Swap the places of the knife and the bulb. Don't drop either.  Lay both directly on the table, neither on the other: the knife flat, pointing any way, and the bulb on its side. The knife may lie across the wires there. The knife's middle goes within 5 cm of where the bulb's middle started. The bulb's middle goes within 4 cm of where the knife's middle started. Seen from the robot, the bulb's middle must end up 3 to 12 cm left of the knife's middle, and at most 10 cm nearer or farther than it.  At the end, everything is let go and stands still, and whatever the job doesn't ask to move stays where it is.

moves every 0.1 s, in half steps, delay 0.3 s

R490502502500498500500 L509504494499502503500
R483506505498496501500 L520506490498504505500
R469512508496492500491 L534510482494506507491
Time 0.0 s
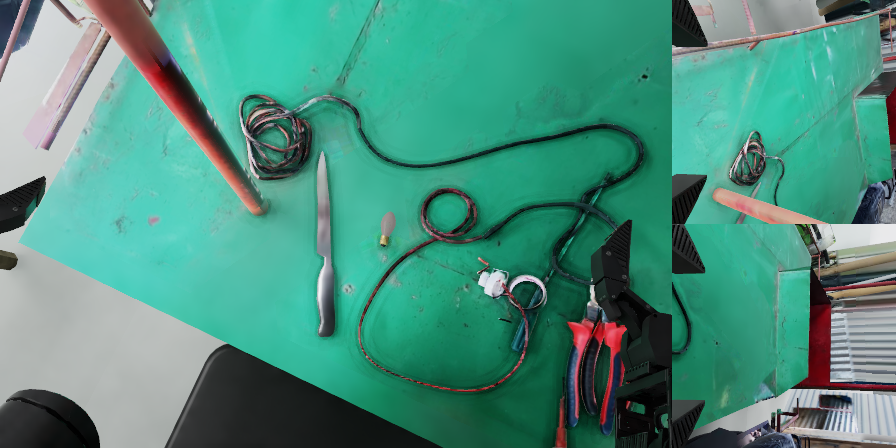C578 R593667287526529592596501472108e552694168 L417667310560557556568500427108e383672207

R460512512494490500491e532494493 L542514476491506510491
R453512513494488500486e536494498 L548516474492508512486
R463514511493490499490 L550516473492508512490
R457516511492490501488 L549516471491504510489
R453516513491490504492 L549514471491504510492
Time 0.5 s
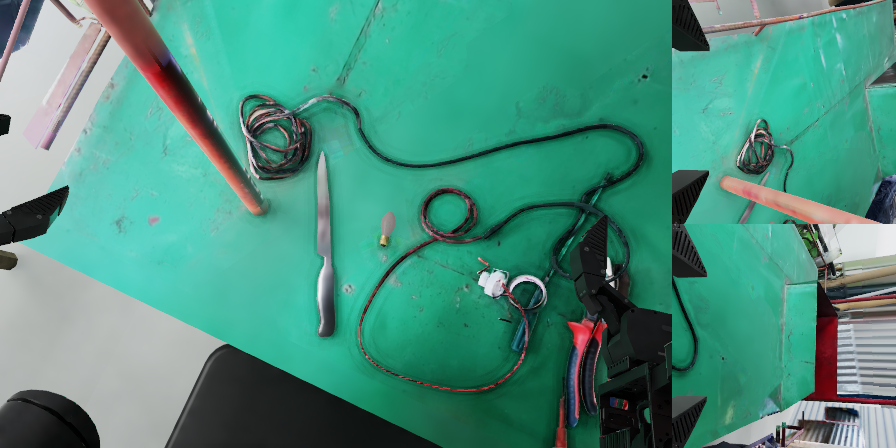C578 R586669289520532593598501479099e555693168 L425670306558564551565501424099e381671208

R456512514491492504490e518498529 L550514473491504510490e481486538
R454508514492492501493e519498531 L549514476491502510493e474476541
R463512511489492500490 L545512477491498510490
R455514512489492505493 L539510480492496512493
R456512514489494505491 L540512477489494511491e443400534
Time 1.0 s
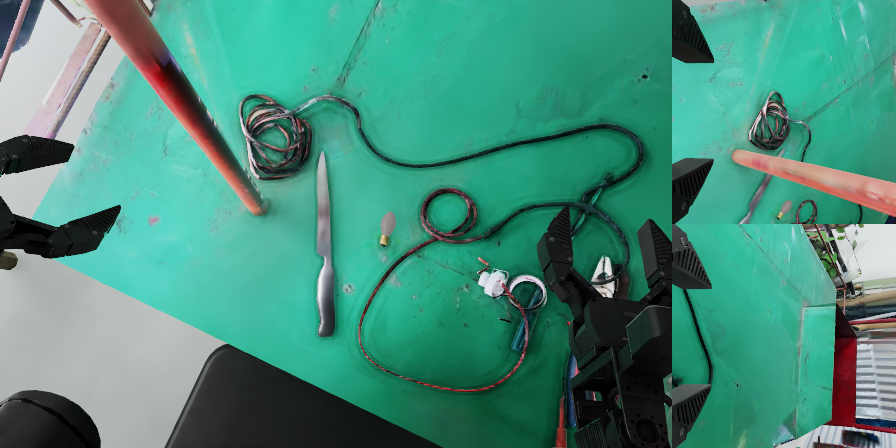C578 R575674292513540591599501485085e558693174 L438675299554573542563499422084e377666213

R456514514488494503493 L550514469487494512494e438376528
R467516509486496503491 L557514464486490512492e441358526
R465518510484496504494 L558518461481488512494e452358535
R460518512484496504492e524486544 L554524463481486512492e467376546
R456518514484496504495e525484540 L548530465481486512495e482408557
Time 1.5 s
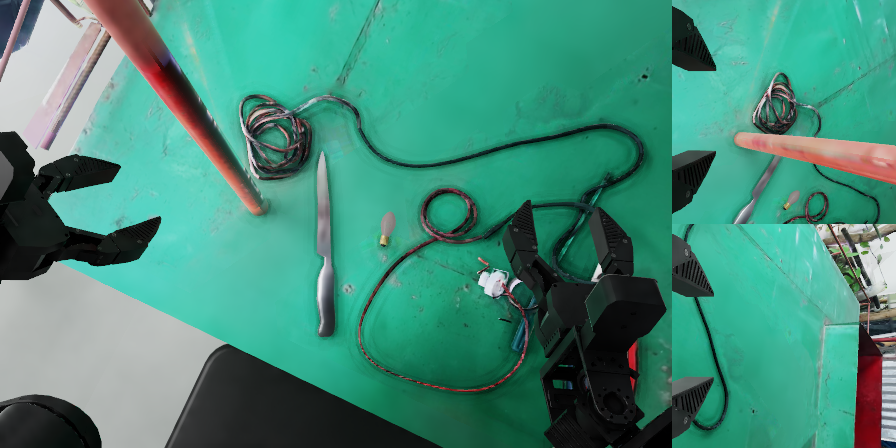C578 R564678294506550586599503491074e562691184 L447677295548578540564500423073e368650221

R457520511483496505493 L543530467484490509493
R456522509483496505495 L543526472486490508495
R456522509481498506493e548472528 L545524473486488508494
R454522508480498504495e556468527 L546524470486486508500
R459524506479498502494 L546526470488486507495
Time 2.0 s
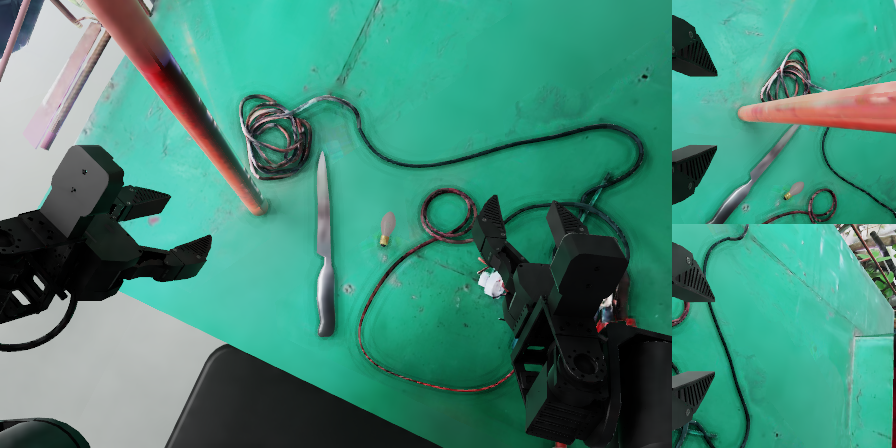C578 R555682295503561579599506492066e568688193 L459681289538586535573496431064e362630232

R457522505480498504500 L546526470488486507500
R458522504478500505495e580436537 L546526470486484508495
R463524504477500503500e578426544 L546526470486482508500
R465524504477500501500 L546526470486480508500
R462522502476500503500 L546526470486480508500
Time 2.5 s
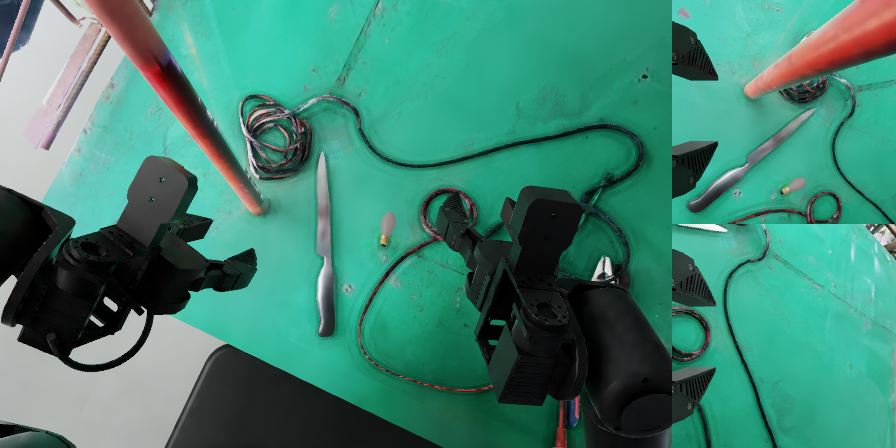C578 R544687297498574567599512490058e579680200 L470686284527591531582495444057e367625252

R462522502476502503500e526436554 L545526473487478505500
R467524503476504503500e520438554 L546528475487476505500
R467524503475504502495 L544530476488476507495
R466524501474504504495 L545530477488474507495
R461524501474504504500 L544532480486472508500e613498571
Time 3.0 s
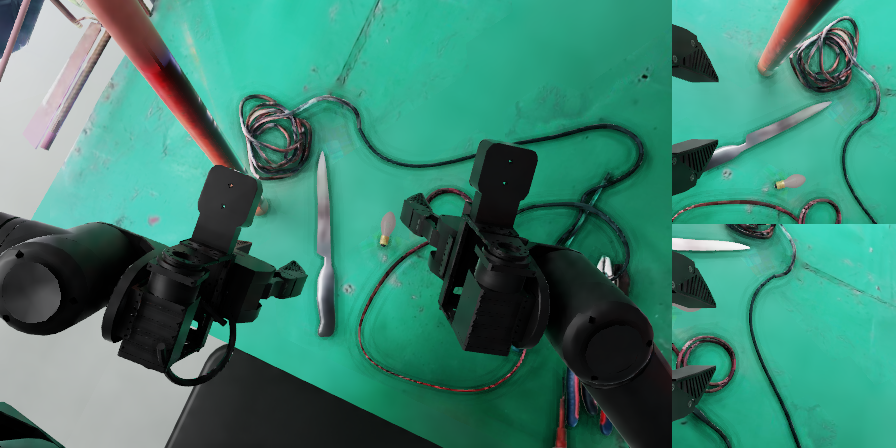C578 R533694297494587549598514486056e590665212 L482692279516595526593494463055e384627277

R465526499472506505500e485456549 L543532484488472507500e618480562
R470522499474506504500e486460545 L535526496492474507500
R477520501477506503500 L531524496492476507500
R480516499484504502500 L523522497493480505500e568490520
R482514499487504501500e494472522 L516516498495486504500
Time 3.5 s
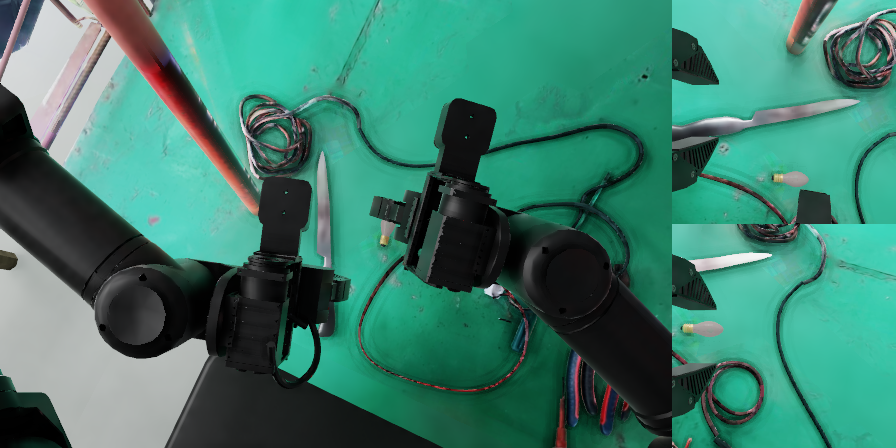C578 R524700296491596526596515478052e588655224 L494699274505598518599497487050e410629294

R492508501494502500500e502472514 L508506503499492503500
R503500503 L503502503
hold
hold
hold
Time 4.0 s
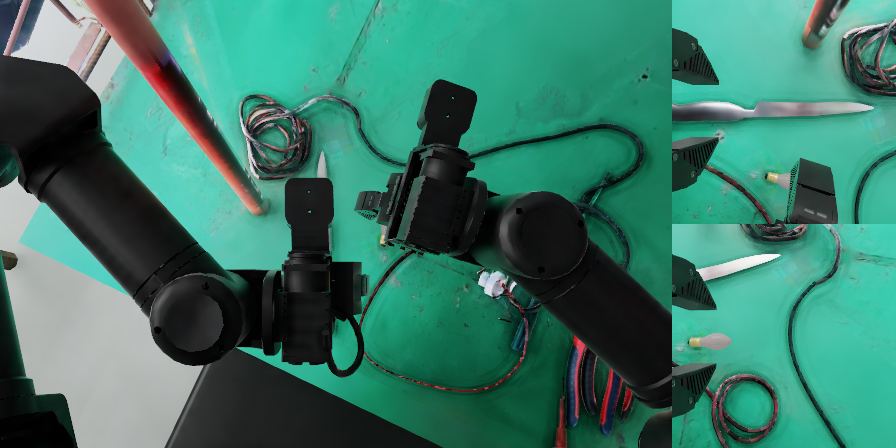C578 R520703296490598516595514473052e586649230 L498703274500599514600500500050e423628298

hold
R501512502500500500495 L500512500500498500495
R500522504500498500495 L501524502500498500495
R500534506498498501491e503482507 L498536501500498500492e517488504
R498540505498498501493e504474509 L498540501500498500494e521480504
R506534509500498496493 L495534504501498502493
R505530507501498497495 L497530503501498502495
R499524503 L499524503e519486503
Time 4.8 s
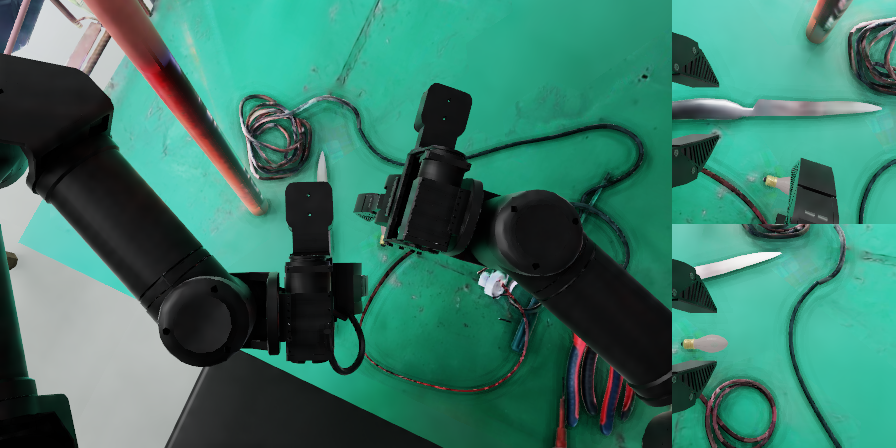C578 R519709296488598515596515475044e586648230 L499709274501599514600499502043e425628299

R500520500e503480507 L497520499e519480503
R500514500e506472509 L498508505
R508506503 L498506501
R503502501499500498470 L501502502500500500470
R500502500499500498470 L501502502500500500470
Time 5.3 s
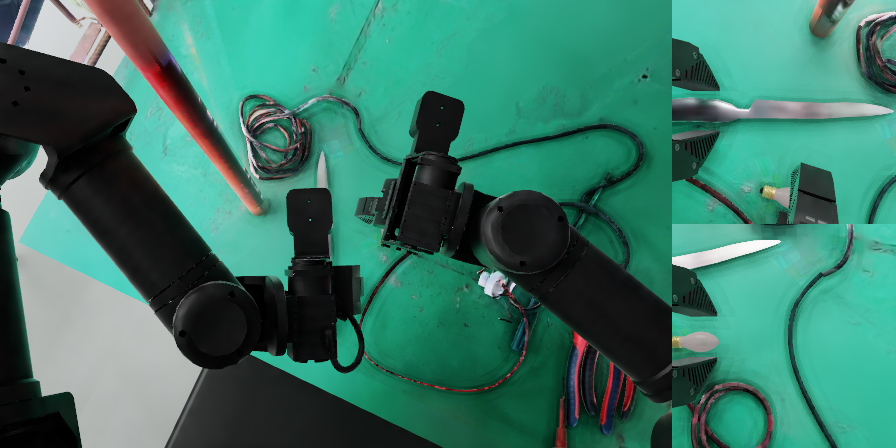C578 R519714297489598515596515476040e586646231 L498714274500599514600500502038e429626299

R501500502500500500477 L500500500500500500478
R501500502500500500491 L500500500500500500488
R501500502500500500493 L500500500500500500488
R500500500500500500493 L500500500500500500488
R500500500500500500493
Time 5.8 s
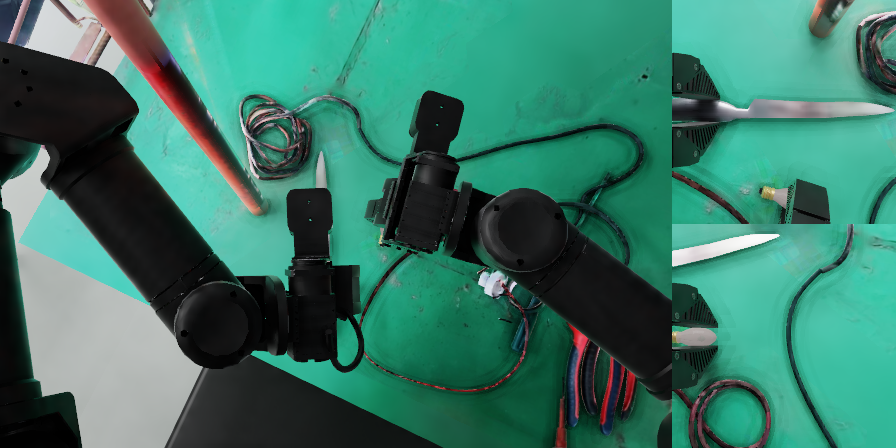C578 R519714297489598515596514476017e587644232 L498715274500599514600500503022e429625299

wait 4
R503484501 L501486497500514500490
R505466502 L501470497500526500490
R519440510 L504460500502530499490
R530428516e522444502 L509458501501530497490
R544436517e529440497 L516464502501530497490
R555452514 L524468505501530497490
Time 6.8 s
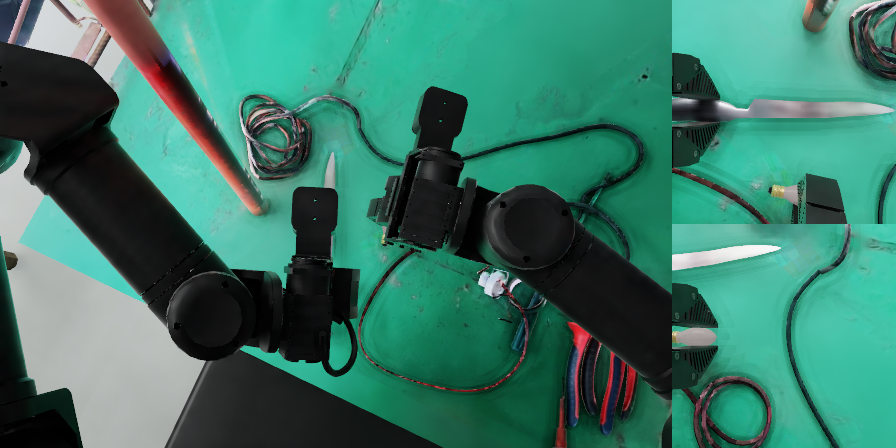C578 R521709297489598514596514476017e588641232 L498711273501599513599501488022e425622299

R550474506 L527490513502530499490
R538486504 L525512520502530499490
R526492500 L515526522502530499490
R522494500e514476492 L509532522500530500490
R511496500e509474496 L502528516501518502490
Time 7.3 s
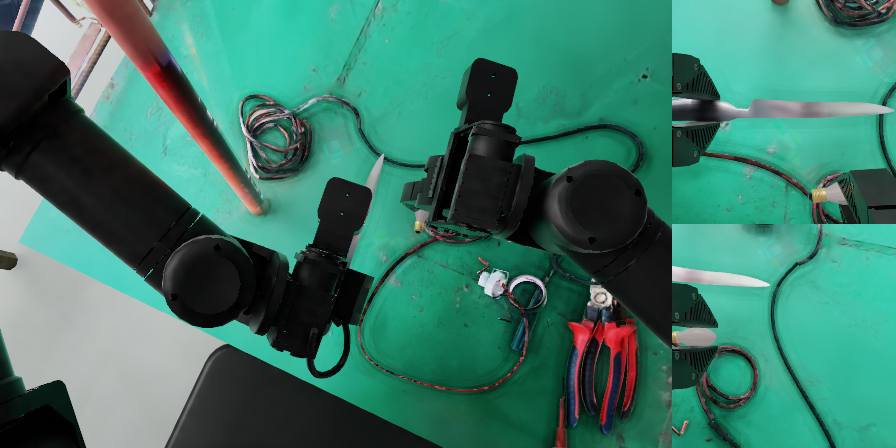C578 R530699299490598515596514476017e593632230 L503706273505599512593500463022e421616298

R507496501 L500522511
L500516500
L497514499
L500510500
L500508500
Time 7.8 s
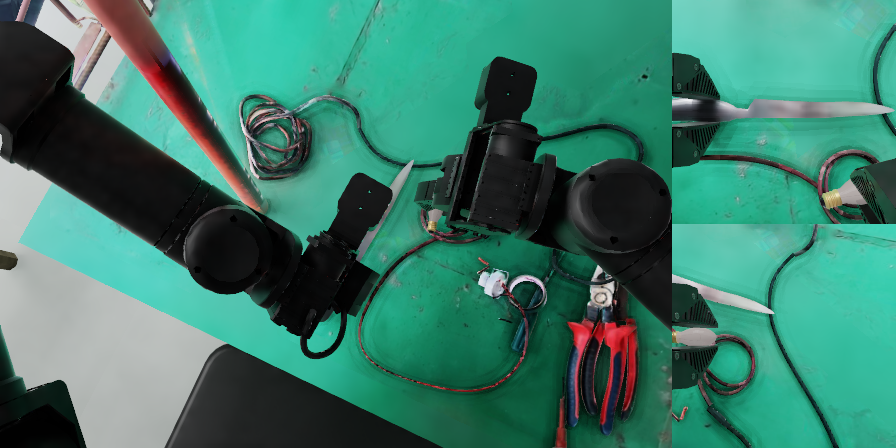C578 R534698299490598515596514476017e596629229 L504713277507599512586500448022e422616298

Re503488501 L500504500
Re503488501
hold
hold
hold
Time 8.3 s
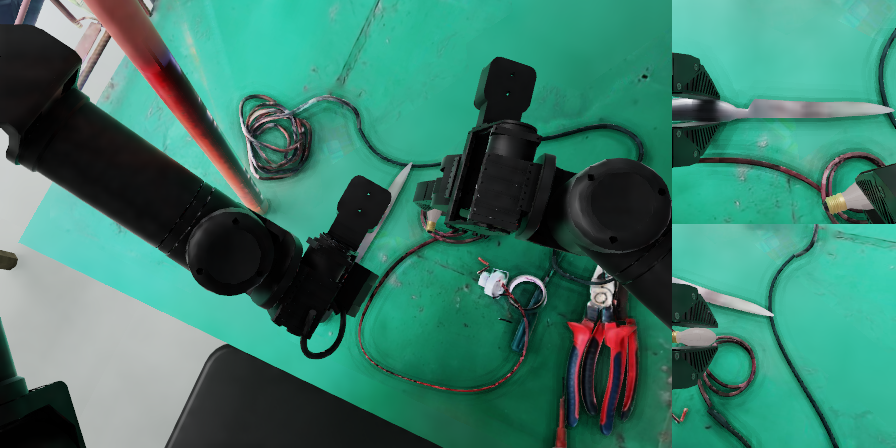C578 R534698299489598515596514476017e596628229 L504714277507599512586500448022e422617298

hold
L500500500500500500514
L500498500500500500514
L500496500500500500515
L500494500500500500509
L499480498500500500505
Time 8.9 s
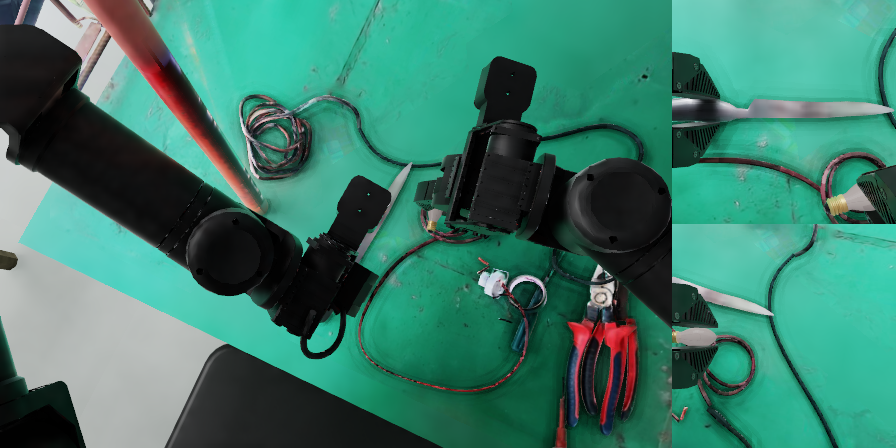C578 R534698299489598515596514476017e596627229 L504715277507599512586500448026e422617298

L497466497500502500500
R481500497 L487450488501504497500
R463500494 L475442482501506497500
R432502487 L447440472500510500500
R416504485e466502529 L426440467502510499500
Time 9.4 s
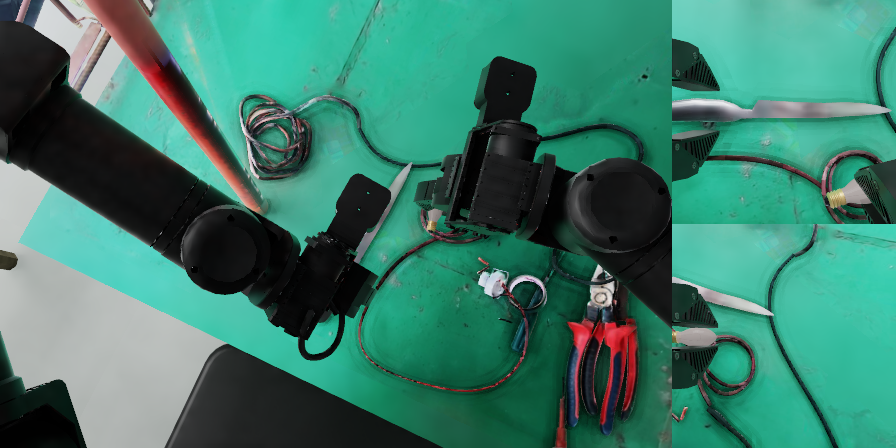C578 R533698299490598515596514475017e594627230 L503709276507599512585500448038e417615296

R404510481e458504534 L408454470502510499500
R407512484 L398468477500510500500
R409522488 L396480493500508500500
R409532488 L398486505499508498500
R423542490 L419492514499506498500
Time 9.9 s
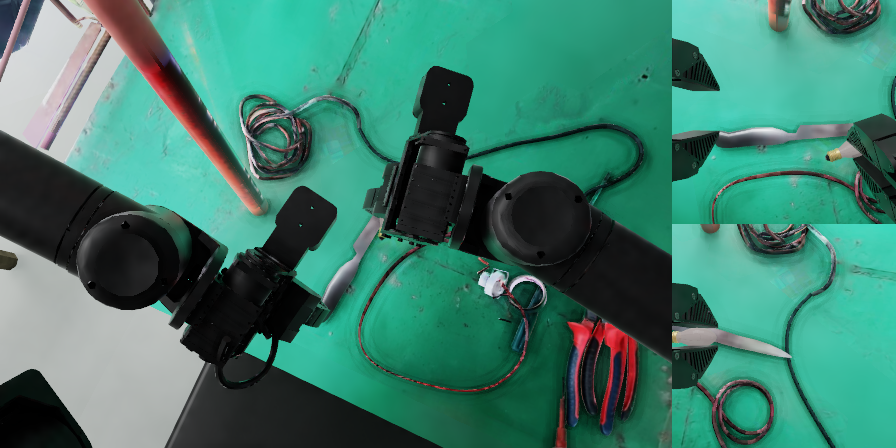C578 R513699296490598516596514475017e587629236 L483697269508599511580500441038e396615285

R436546496 L441494520502504499500
R457542500 L460496518
R470536501 L470498517
R488530503 L485498510
R497526499 L496498506
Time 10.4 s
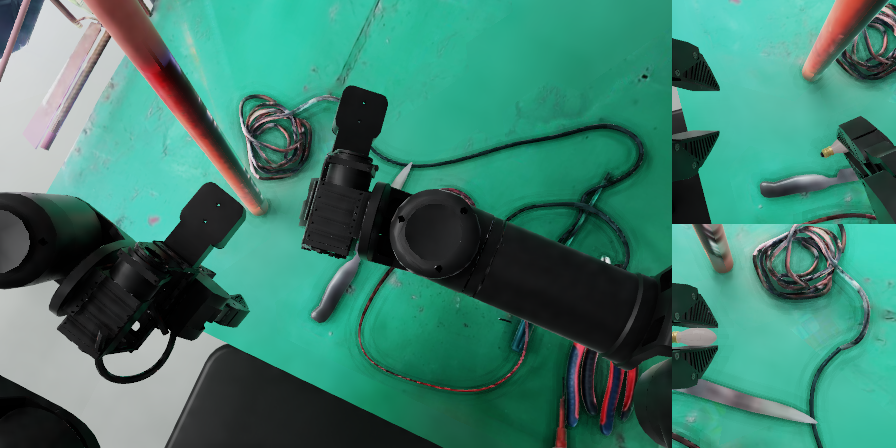C578 R496708295489598515596514476017e575633242 L464695271508599511577500436038e374627265

R502520499
R500516500e497496503
R500512500e497494503
R502506499
R501504502
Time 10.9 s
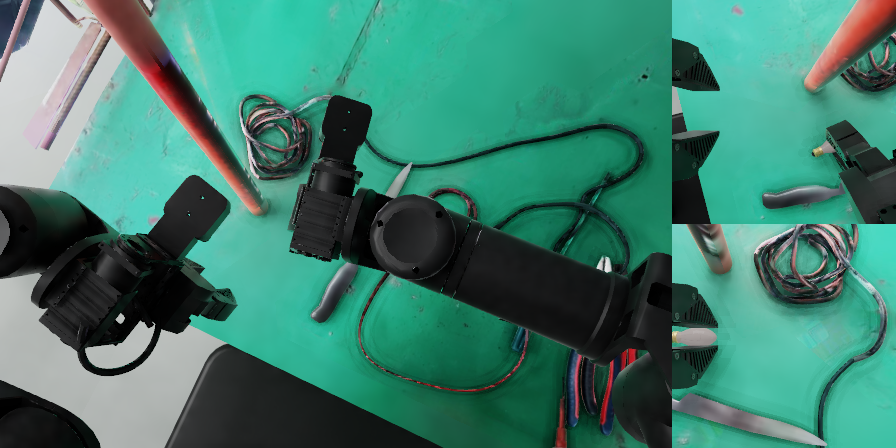C578 R494713295489598515596514476017e572636243 L462695272509599511577500436038e371629261

hold
hold
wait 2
R500498500500500500518
R499498498500500500518
R499496498500500500519
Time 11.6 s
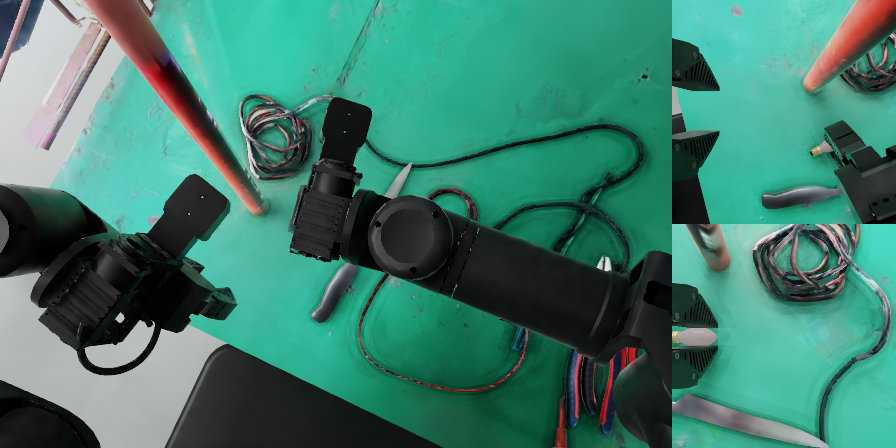C578 R494714295489598515596514476017e572635243 L462695272509599511577500436038e372629261

R500494500500500500510
R500480500500500500505
R499468498
R499450492
R501442482
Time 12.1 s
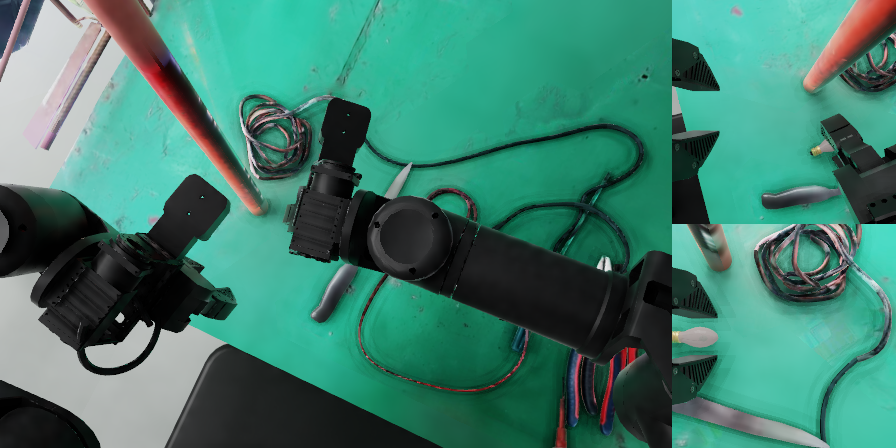C578 R494713295490598515596514476037e573634243 L462695272509599511577500436038e372629261

R499440472
R498444464
R499458466
R500468474
R501484487e508480499
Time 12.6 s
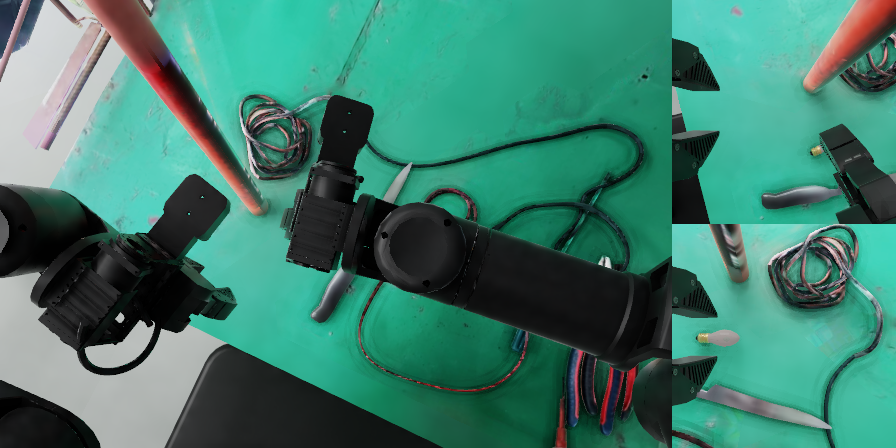C578 R494701289490598515596513476037e576630242 L462695272509599511577500436038e372629261

R498492496e503482501
R504498500
hold
hold
hold
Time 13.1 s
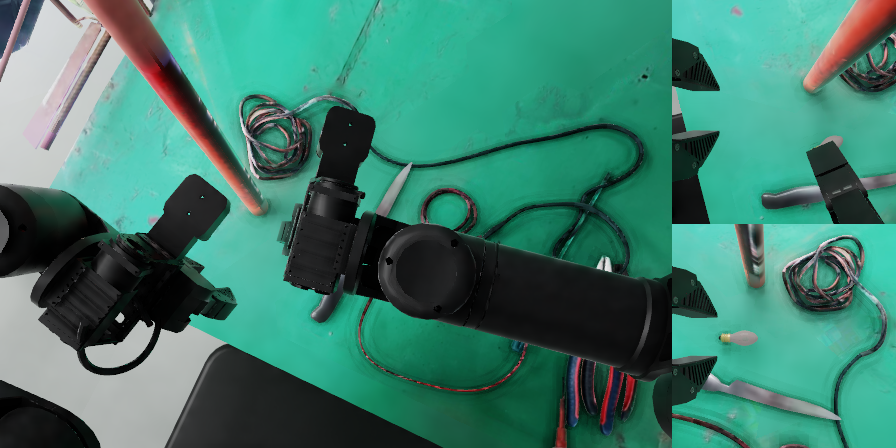C578 R494697286489598515596514476037e578628242 L462695272509599511577500436038e372629261

hold
hold
hold
hold
hold
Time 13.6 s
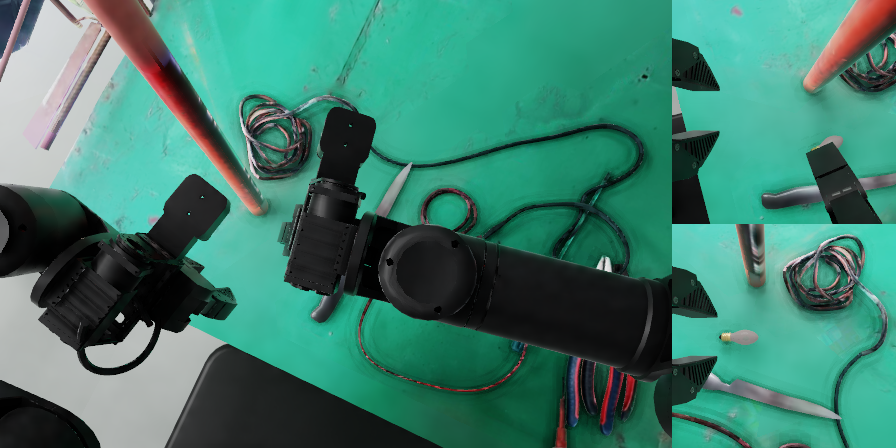C578 R494697286489598515596514476037e578627242 L462695272509599511577500436038e372629261

hold
hold
hold
hold
hold
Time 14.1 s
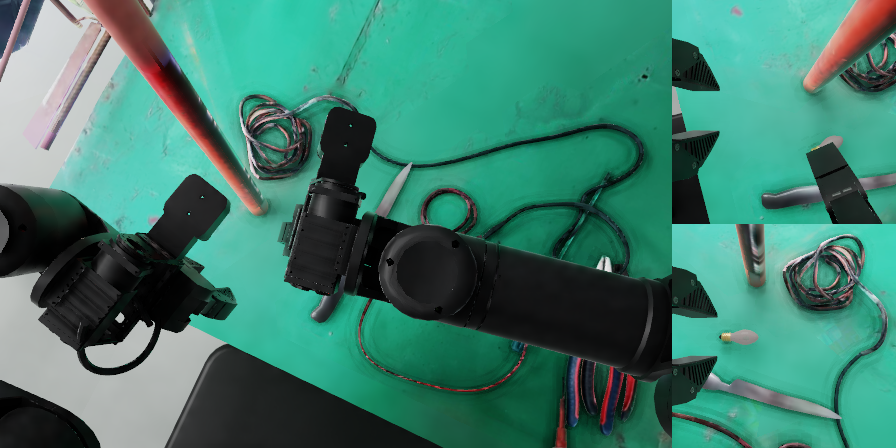C578 R494697286489598515596514476037e578627242 L462695272509599511577500436038e372629261

hold
hold
hold
hold
hold
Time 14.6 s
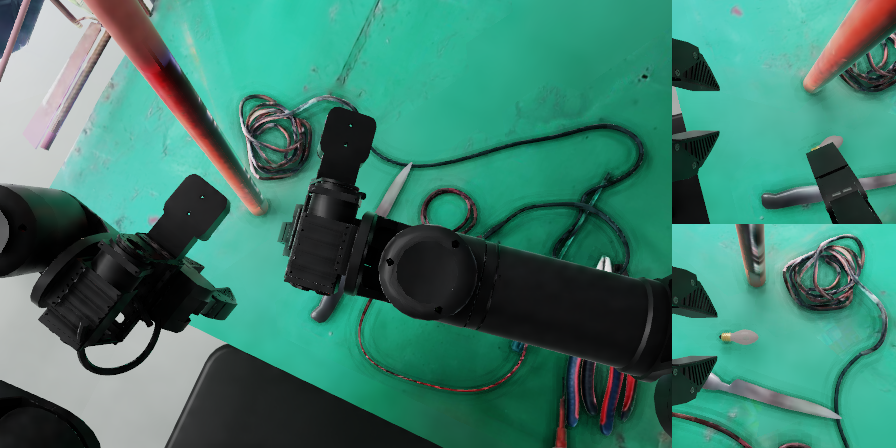C578 R494697286489598515596514476037e578627242 L462695272509599511577500436038e372629261

done
